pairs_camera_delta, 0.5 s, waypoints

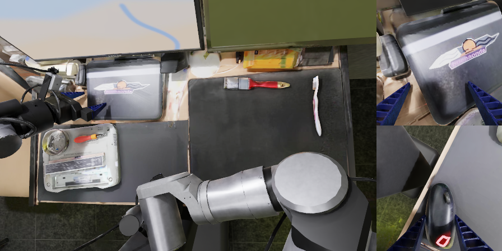R -67 207 690, -11 20 97, -48 -87 13, 51. L -316 -89 729, 52 -41 75, 84 39 -36, 103. Camera 710, -14 -7 -99

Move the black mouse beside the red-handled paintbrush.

R: position x=+13 y=-31 z=-13 rotation rx=+0.8 ry=+0.2 rz=+3.8 grip=-13
